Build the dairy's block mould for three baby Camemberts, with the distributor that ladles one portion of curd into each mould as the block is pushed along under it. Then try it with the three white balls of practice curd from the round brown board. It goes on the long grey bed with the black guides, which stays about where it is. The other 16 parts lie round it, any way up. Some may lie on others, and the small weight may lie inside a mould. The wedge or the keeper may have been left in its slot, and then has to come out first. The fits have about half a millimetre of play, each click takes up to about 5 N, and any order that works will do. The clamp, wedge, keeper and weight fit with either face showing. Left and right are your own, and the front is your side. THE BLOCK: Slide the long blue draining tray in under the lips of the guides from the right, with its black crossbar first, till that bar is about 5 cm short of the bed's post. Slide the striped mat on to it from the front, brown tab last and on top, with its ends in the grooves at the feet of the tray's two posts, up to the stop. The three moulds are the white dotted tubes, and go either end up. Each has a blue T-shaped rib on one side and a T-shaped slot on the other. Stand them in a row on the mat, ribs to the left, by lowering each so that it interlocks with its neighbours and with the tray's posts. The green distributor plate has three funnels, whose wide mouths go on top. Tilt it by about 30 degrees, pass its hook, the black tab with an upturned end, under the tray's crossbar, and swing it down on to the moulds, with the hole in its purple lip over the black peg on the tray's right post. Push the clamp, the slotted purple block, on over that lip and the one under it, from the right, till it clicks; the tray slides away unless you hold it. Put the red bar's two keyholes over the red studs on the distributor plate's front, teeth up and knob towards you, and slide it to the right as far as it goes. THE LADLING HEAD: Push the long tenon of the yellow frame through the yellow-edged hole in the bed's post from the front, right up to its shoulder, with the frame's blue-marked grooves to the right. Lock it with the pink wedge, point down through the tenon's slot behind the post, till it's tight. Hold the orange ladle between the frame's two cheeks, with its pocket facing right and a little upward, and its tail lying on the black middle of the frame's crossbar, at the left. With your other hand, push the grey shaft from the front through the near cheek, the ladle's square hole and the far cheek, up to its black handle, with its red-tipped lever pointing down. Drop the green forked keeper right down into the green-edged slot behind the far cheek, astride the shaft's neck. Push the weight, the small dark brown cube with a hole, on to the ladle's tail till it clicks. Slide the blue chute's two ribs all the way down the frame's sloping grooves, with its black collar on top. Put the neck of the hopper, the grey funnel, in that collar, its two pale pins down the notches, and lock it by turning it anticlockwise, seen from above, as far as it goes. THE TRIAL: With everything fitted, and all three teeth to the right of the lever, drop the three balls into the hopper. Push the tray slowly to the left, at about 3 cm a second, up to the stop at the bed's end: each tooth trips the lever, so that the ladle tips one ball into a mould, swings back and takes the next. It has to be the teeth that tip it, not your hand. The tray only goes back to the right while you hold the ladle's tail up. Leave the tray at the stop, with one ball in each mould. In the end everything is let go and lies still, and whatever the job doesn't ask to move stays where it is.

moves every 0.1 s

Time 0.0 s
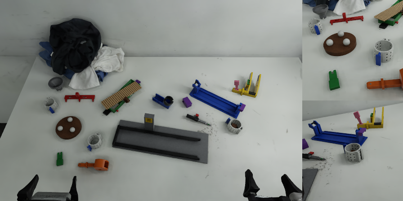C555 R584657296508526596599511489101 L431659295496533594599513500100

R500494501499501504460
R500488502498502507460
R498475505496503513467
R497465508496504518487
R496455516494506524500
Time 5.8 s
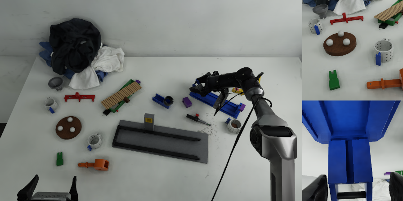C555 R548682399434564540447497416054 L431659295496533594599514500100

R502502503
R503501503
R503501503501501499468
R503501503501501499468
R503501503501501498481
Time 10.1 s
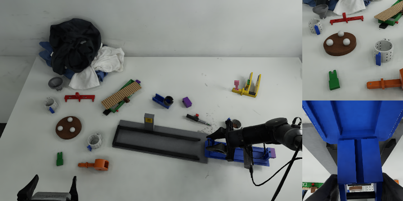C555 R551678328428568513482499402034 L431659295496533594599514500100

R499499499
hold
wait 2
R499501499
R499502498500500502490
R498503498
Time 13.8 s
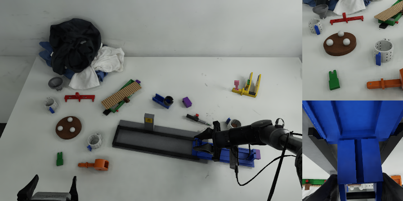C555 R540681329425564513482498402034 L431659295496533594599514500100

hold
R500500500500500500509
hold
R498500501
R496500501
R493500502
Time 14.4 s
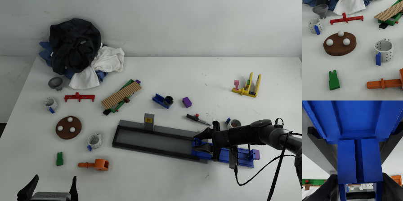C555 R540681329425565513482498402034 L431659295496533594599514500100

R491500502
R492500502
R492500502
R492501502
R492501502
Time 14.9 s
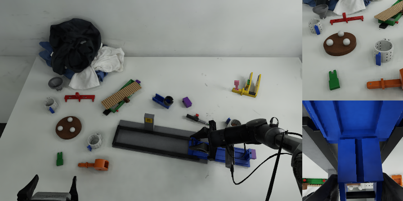C555 R536680330425565513482499402034 L431659295496533594599514500100

R492500502
R492500502
R493501502
R492500502
R492500502
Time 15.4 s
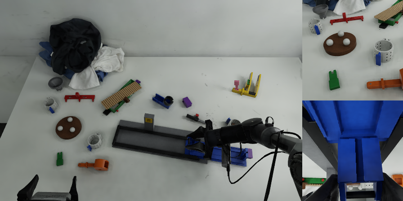C555 R533680330425565513483499402034 L431659295496533594599514500100

R492500502
R492500502
R492500503
R492500502
R492500502
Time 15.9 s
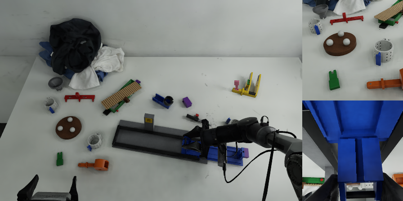C555 R531680331425565512483499402034 L431659295496533594599514500100

R492500503
R492500503
R492500503
R492500502
R493500502
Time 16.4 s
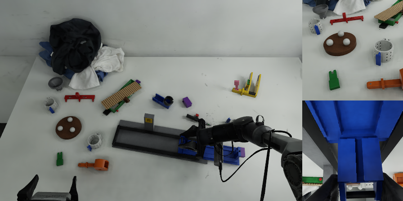C555 R527680331425565512483499402034 L431659295496533594599514500100

R492500503
R492500503
R492500503
R492500503
R492500503
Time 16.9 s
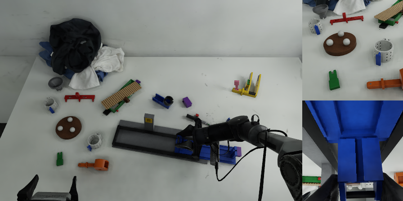C555 R524680332425565512483499402034 L431659295496533594599514500100

R493500503
R492500503
R492500503
R493500503
R492500503
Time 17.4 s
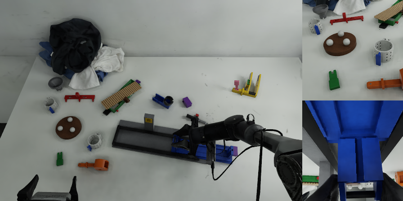C555 R521680332425565512483499402034 L431659295496533594599514500100

R492500503
R493500503
R492500503
R492500503
R493500503
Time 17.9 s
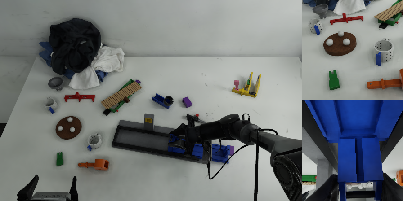C555 R518680333425565512483499402034 L431659295496533594599514500100

R492500503
R492500503
R492500503
R492500503
R492500503
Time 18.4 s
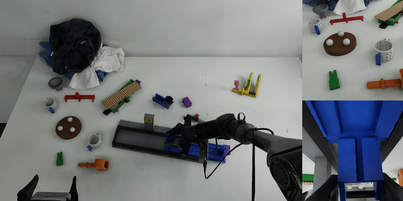C555 R515680334425565512483499402034 L431659295496533594599514500100

R493500503
R492500503
R492500503
R492500503
R495500502
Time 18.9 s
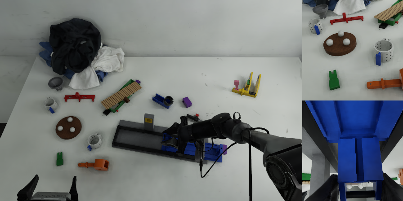C555 R512680334425565512482499402034 L431659295496533594599514500100

R498500502
hold
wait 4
R500500500500500500490
R501500499
hold
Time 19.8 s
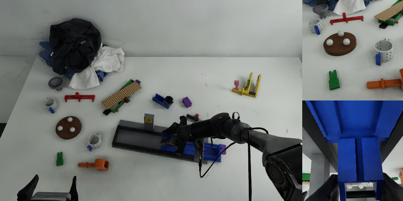C555 R511680334425565512482498402034 L431659295496533594599514500100

hold
R501500499500500500514
R501500499500500500512
R501500499500500500508
R502501500
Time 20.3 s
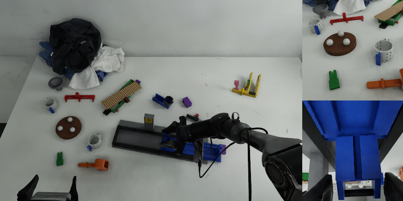C555 R511680334425565512482498402045 L431659295496533594599514500100

R503501500
R502501500
R502501500
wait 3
R507494498 L501493501497500498460
R513487497500499501500 L503486503495500496460
R523480496502499500500 L505472509491499493460
R531476495503499498500 L507463515488499491461
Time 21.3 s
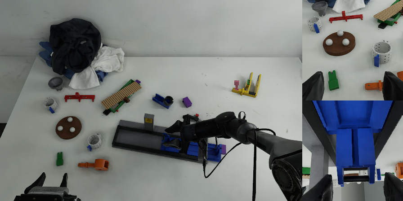C555 R515676333424564512484500401045 L431654296496539592599510500047

R536477495512496493500 L510453529484497488473
R538479496519492488500 L512449541481495486490
R539481496524489484506 L516454555481492487500
R540482497527488482506 L516461563481490490500
R542482499529489480500 L518475569483487493500
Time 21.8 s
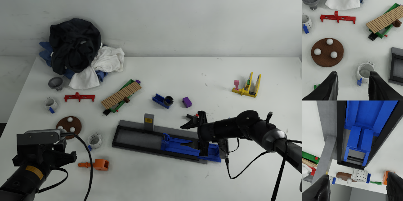C555 R529666330432571520499527404050 L437634316497561579600495507028

R543482500529489479500 L522484572484487493500
R543482500529490478500 L527497572486486494500
R543482499528490478500 L528504572488486497500
R543482499528490477500 L532515568490486498500
R543481499527490476500 L534520566491485499500
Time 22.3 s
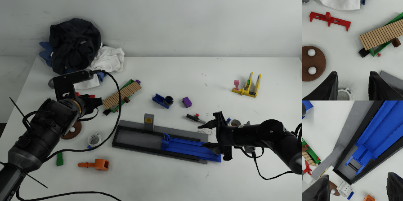C555 R544657326447576537526556421050 L448635346488576564596492527028

R543481498527490475500 L536529561493485500500
R543480498527491474500 L538536557494484501500
R543479497526491473500 L538543551496484502500
R542478497525492473500 L539547546497484503500
R541478496524492472500 L538552539499484503500
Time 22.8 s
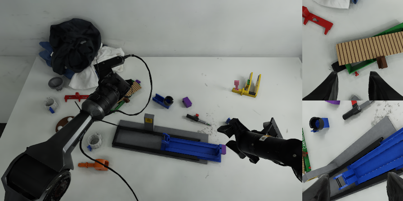C555 R557650323463576554553565445050 L463650367475580555589497545028

R541478495524492471500 L538556534500485503500
R540477494523493470500 L533553525501486503500
R539475493523493469500 L528549518502487504500
R537475492522494468500 L519537511502490503500
R536474491522495468500 L512528508502492503500
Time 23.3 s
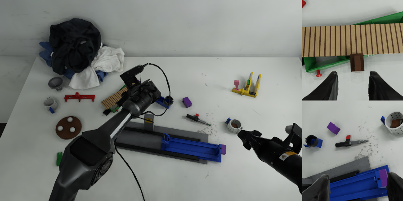C555 R572642317485567573583549473050 L476674379462578550580500560028

R534474490520496468500 L504518507502495502500
R533474489519496468500 L499512508502497501500
R528475490517497471500 L498506505
R524477491515497473500 L499502503
R519480493512498478500
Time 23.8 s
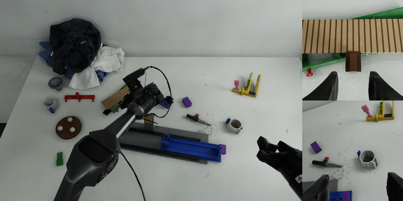C555 R582634311502552585597519486050 L477679380460577549578501563028

R517482495511499481500 L499498502
R513485497509500485500 L500498501
R511486498508500487500 L500498501
R509487499507501490500 L500498501
R509487499506501491500
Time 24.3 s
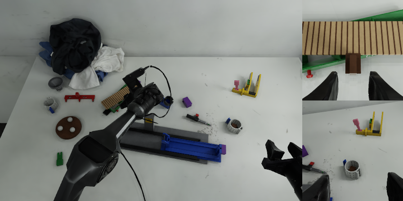C555 R586631308509545589599503488050 L477679380459577550578500563028

R507489501505501493500
R505490502505501496500
R504491503504501497500
R503491503504501498500
R503491503504500498500
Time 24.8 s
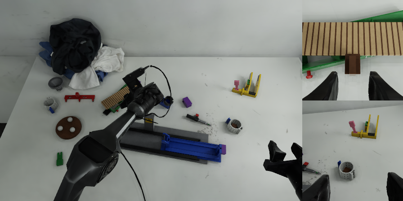C555 R587631307511544589599499488050 L477678381459576550578500563028

R502491504504500499500
R501492503504500499500
R501494502
R501497501
hold
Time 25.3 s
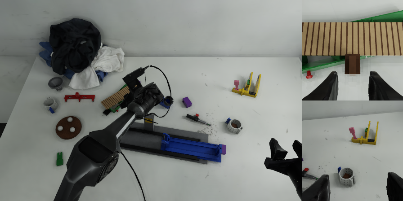C555 R587629308512540591599499488050 L477678381459576550578500563028

hold
hold
hold
hold
hold
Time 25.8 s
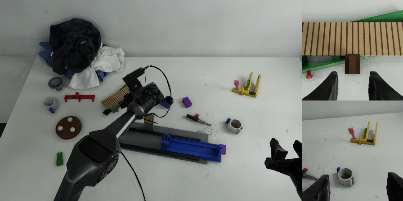C555 R587629308512540591599498487050 L477678381459576550578500563028

L497503502
L494507504500500498500
L492511507
L490515509500500499500
L490517510
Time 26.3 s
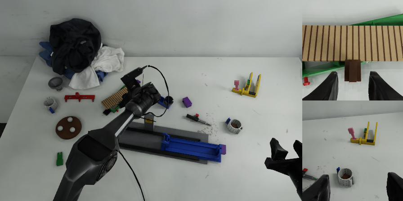C555 R587629308512540591599499487050 L475681383460577550578499563028

L491519510
L493515508
L494509508
L497504506
L498501505
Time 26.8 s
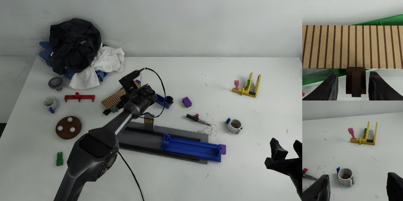C555 R587629308512540591599499487050 L472686385460577549577500563028

L499500503
L499500503
L499500502501501500472
L499500502501501500472
L499500501500500500485
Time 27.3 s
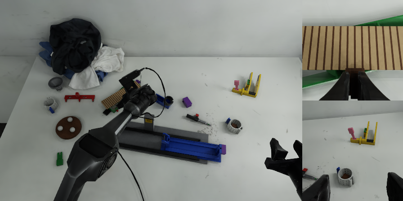C555 R587629308512540591599499487050 L472686385460577550578499563008

L499500500500500500493
L499500500500500500493
L499500500500500500493
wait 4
L500492499
L500485499
L499475499
L500466499
L510461494501501500493
L519461489501503500493
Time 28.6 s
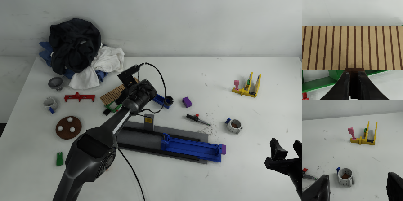C555 R587629308512540591599499487050 L472679386460576551578499562008

L538468479502508500493
L556474471502513499493
L567473463503516498493
L569470460505517497493
L565462459508516495493
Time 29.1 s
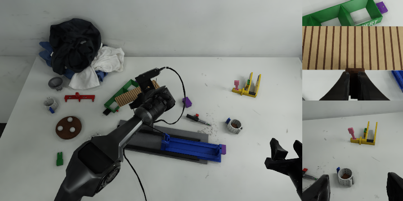C555 R587629308512540591599499487050 L490671375469576557586498550008

L560456459509515493493
L556452459510515492493
L553450458510515491493
L551450455509515490493
L550450453509515489493
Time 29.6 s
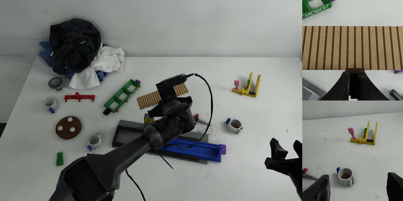C555 R587629308512540591599499487050 L514652356492571570594482528008

L549455447508516490493
L548460443507517490493
L544476437504518493493
L541489433502519496493
L532513434500518502493
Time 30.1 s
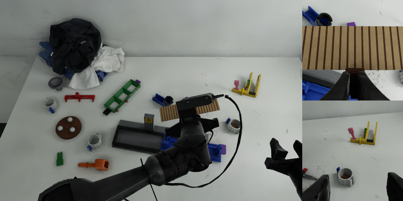C555 R587629308512540591599499487050 L530642335514566574596472507008

L525530437498517506493
L516547445496514510493
L511555451496512513493
L506558459496510514493
L504561464496509515493
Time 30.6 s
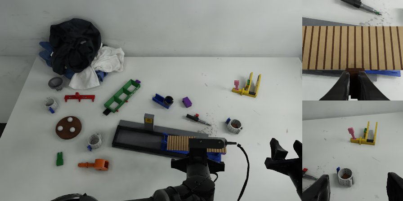C555 R587629308512540591599499487050 L535663312516573566599488489008

L502556471497508513493
L501548476497506512493
L502537487499504508493
L502530495499503505493
L503524502500502503493
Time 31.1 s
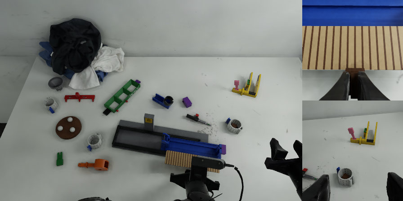C555 R587629308512540591599499487050 L534679306510578562599500483008

L504519506
L504515507
L502512508
L502507506
L502503503
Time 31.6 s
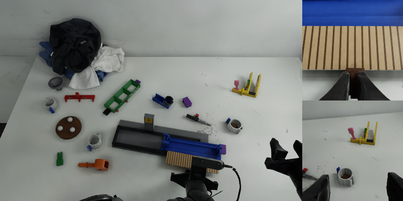C555 R587629308512540591599499487050 L535686307511578562598501481008

L502501501
L502500500
L502500500
L502500501
hold
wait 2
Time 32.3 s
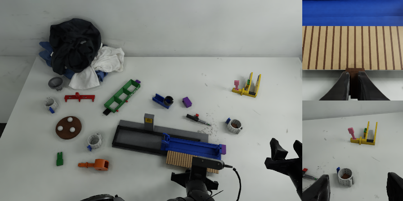C555 R587629308512540591599499487050 L535686308511578562598501481008

hold
hold
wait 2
L499500501500500500509
L499499503
L498499504500500499500
